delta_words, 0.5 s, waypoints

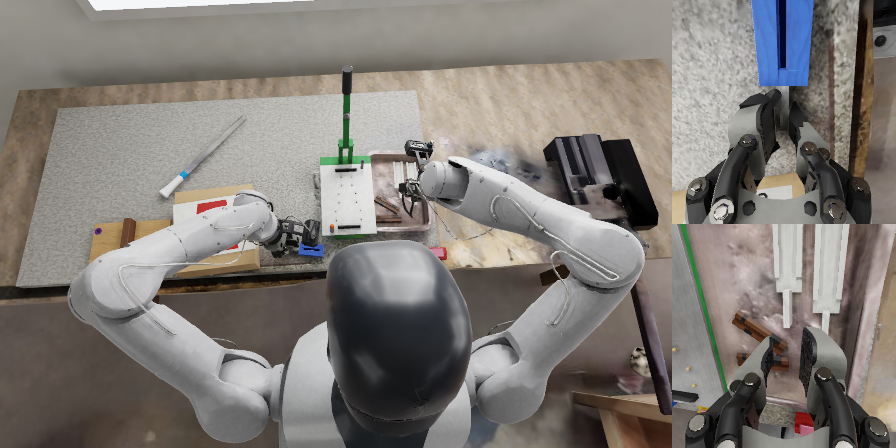R 198 948 441, -19 92 34, 98 21 0, 23. L -141 1003 288, 25 97 -3, -10 0 -99, 6. Camera 1015, -1 94 34, 100 1 0

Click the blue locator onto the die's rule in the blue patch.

R left 37 up 50 near 25 tipnear 4 cw 4 tipleft 26 open 33 L right 9 up 63 near 2 tipnear 7 ccw 5 tipright 6 close 6
